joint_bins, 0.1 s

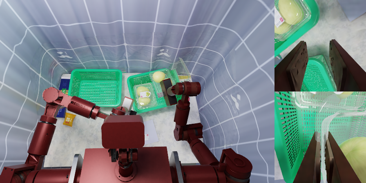R joints 161 -102 -89 -94 -7 126 -104, 439 -212 157, 26 8 -96, 93 26 27, 3. L joints -26 102 5 -100 -75 83 -2, 332 2 188, 27 -12 -96, -89 35 -29, 22. Camera 70 -26 1187, 35 -2 -94, -2 -100 2

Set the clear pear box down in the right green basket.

127 128 128 126 128 128 128 0 128 128 128 128 128 128 128 76
